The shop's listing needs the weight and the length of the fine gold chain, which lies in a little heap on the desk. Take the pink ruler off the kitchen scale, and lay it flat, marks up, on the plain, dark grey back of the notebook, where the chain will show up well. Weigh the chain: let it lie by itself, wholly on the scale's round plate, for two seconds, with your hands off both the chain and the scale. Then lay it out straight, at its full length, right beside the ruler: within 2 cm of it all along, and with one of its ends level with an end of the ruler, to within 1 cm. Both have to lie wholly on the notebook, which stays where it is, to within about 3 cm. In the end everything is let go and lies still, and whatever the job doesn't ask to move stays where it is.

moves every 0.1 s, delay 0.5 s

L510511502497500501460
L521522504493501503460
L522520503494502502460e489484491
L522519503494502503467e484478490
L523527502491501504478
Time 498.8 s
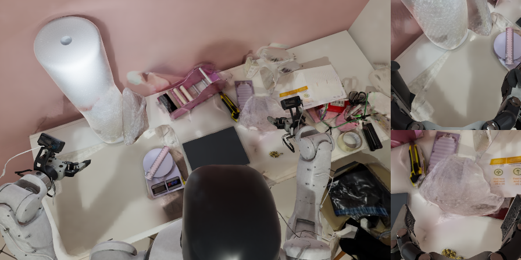C569 R593783377474557578596503529121e597772255 L402744322528559576592505462120e403750212

L529529503491502504490
L521520502494502503500e487483502
L521518503495502502500e484479504
L523525502492501503500
L527529502491502504500
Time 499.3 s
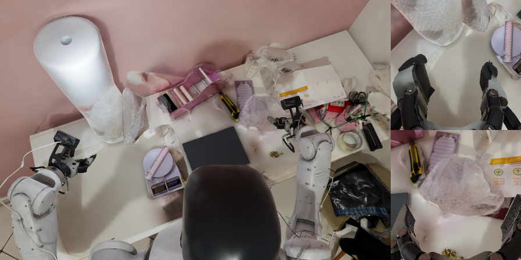C569 R593783377474557578596503529121e597772255 L411755325526568568592505461058e399745211

L520518503494502503500
L520518503495502503500
L523522505494501503500
L527527504492502503500e485476532
L519518503494501503500e489481525
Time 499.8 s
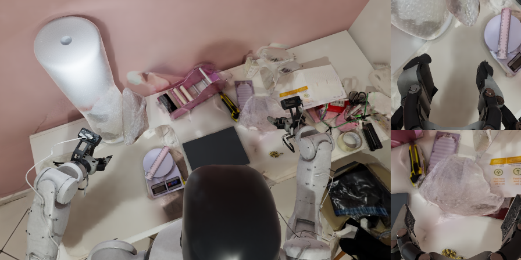C569 R593783377474557578596503529121e597772255 L422766327523577559591504459056e392737216

L517519502494501504500
L522523504494501503500
L526525505493502503500
L520517505495501502500
L521516506495501502500
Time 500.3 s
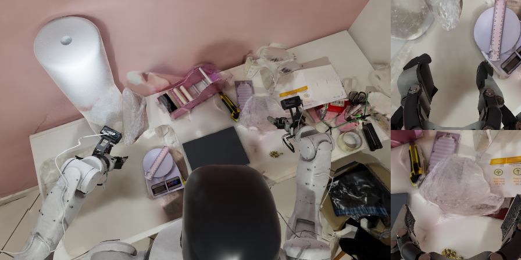C569 R593783377474557578596503529121e597772255 L433777329521584550590503457056e388732227

L524521506494501503500e514516529
L530525505493501502500e517516533
L519517504495501502500
L520517504494501502500
L522521505493501503500
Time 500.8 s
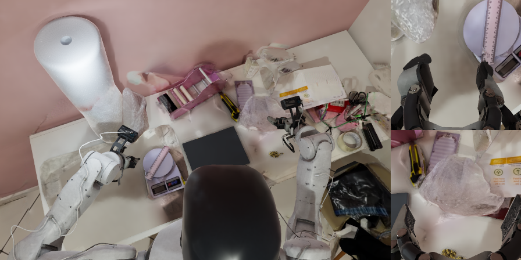C569 R593783377474557578596503529121e597772255 L442787331516590540589504456056e390736240

L526522505493501502500e517505531
L521518504494501502500e511497528
L509508504497501502500
L509507502497501502500
L509509502497500502500
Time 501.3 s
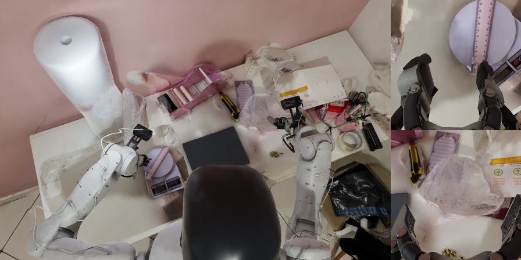C569 R593783377474557578596503529121e597772255 L453798333513595529589502454056e397742252

L512510502497500501500e505494517
L508508502497500501500e502489516
L503505503
L504504502499500501500
L506504501498501501500
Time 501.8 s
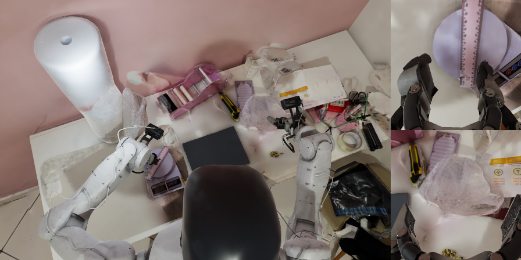C569 R593783377474557578596503529121e597772255 L460804334510597521588501453056e402744261

L504504501e501490512
L504503501e499487512
L500503502499500502500
L501502502
L502501501
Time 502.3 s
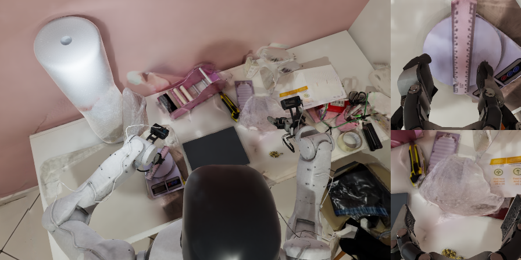C569 R593783377474557578596503529121e597772255 L463808335509598517588500452056e404742266

Le499495504
Le498495503
hold
hold
hold
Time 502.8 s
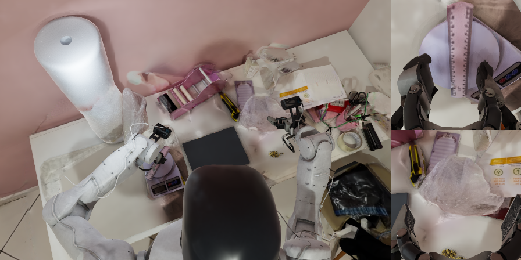C569 R593783377474557578596503529121e597772255 L465809335508598516588500452056e404739270

hold
L500502498
L500503497
L500504496
L500504496e496492502
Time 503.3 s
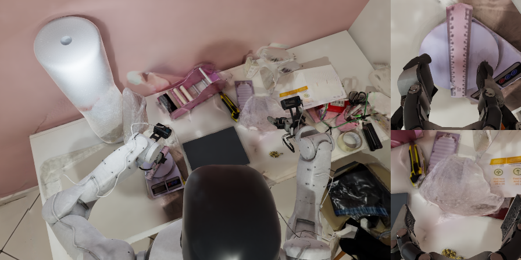C569 R593783377474557578596503529121e597772255 L465809335508598516588500452056e404738270

L500504496e496490503
L498503498
L499503497
L500503497
L501504496
L500505496e498494502
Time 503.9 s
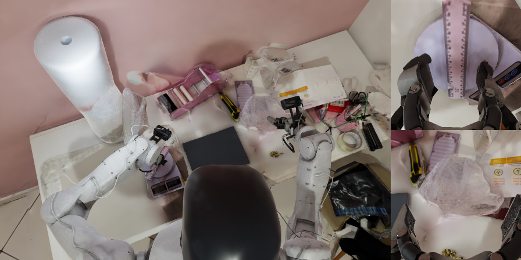C569 R593783377474557578596503529121e597772255 L465811334508598516588500452056e403738270

L500505496e497492503
L499503499
L500503500
L500504500
L501505499
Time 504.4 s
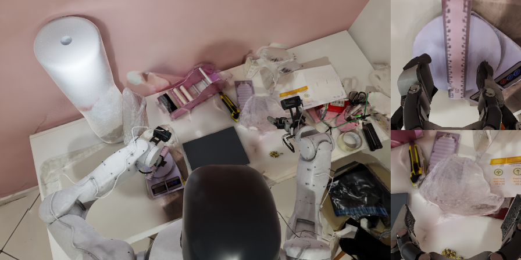C569 R593783377474557578596503529121e597772255 L465813332509598516588500452056e402736270

L501505498
L502504498
L502504499
L502504499e500496504
L501504499e500495504
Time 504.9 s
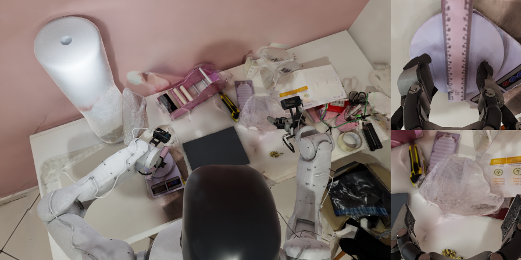C569 R593783377474557578596503529121e597772255 L464814332508598516588501452056e402735271

L500504499
L500500500
L500500500
hold
hold
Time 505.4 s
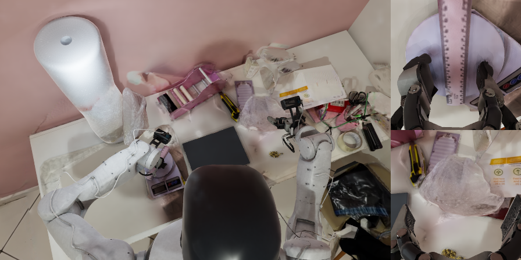C569 R593783377474557578596503529121e597772255 L465816332508598516588500452056e402735271

hold
hold
L501500499500501499468
L501501499500501499468
L500501499500500500478
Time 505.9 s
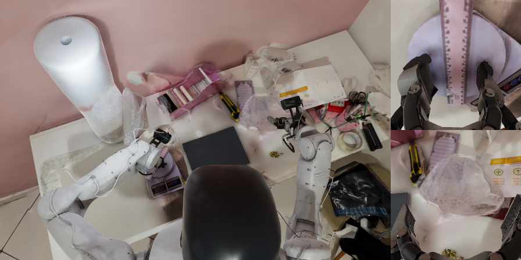C569 R593783377474557578596503529121e597772255 L464816332508598516588501452056e402734272

L500501499500500500494
L500501499500500500495
L500501499500500500495
L500501499500500500505
hold
hold
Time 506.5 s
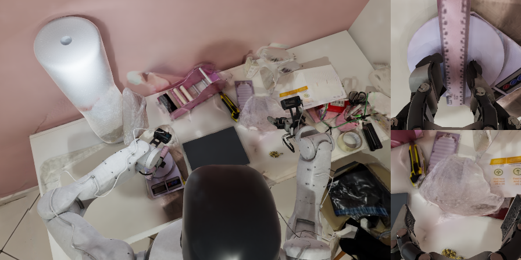C569 R593783377474557578596503529121e597772255 L465815333509598516588500452030e402733272

hold
L507487499499505500500
L515473500499510500500
L529474506502512499500
L537484508502511499500
L539492505501511500500
L523495506501506500500
L523497506501506500500
L529499506501508500500e520495518
L540498505501510499500e526495522
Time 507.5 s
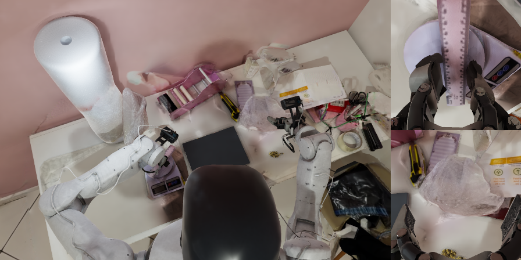C569 R593783377474557578596503529121e597772255 L474809332511599513580499439030e405732276

L524497506501506500500
L525497506501506500500
L530498506501508500500
L539498505501510499500
L524498505501506500500
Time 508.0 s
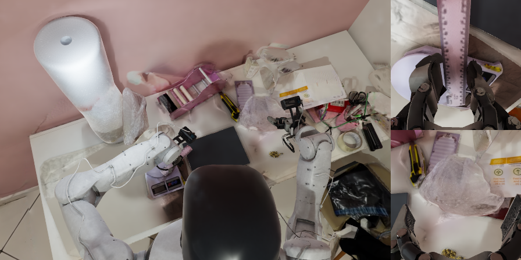C569 R593783377474557578596503529121e597772255 L489809333513598512570500428029e415733284

L524498506501505500500e520492512
L530498506501507500500e526491514
L539497507502510500500
L525498505501506500500
L525498505501506500500
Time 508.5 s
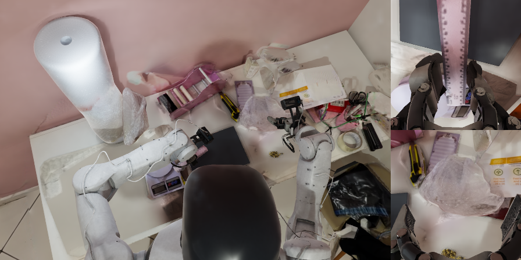C569 R593783377474557578596503529121e597772255 L503809335514598510560499420029e427733291

L530499506501508500500
L540498505501510499500
L525498506501505499500
L519504506501503500500
L519510505501504500500e523497502
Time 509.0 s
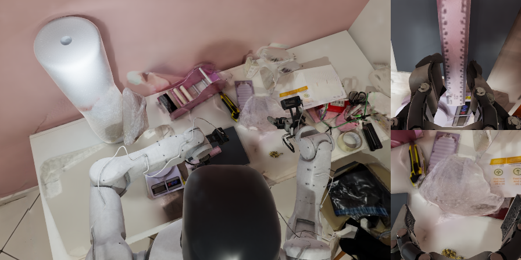C569 R593783377474557578596503529121e597772255 L515810336515599508550500413029e439732296

L522511503501505499500e525497501
L516508504501504500500
L511505504
L509505503
L505507503
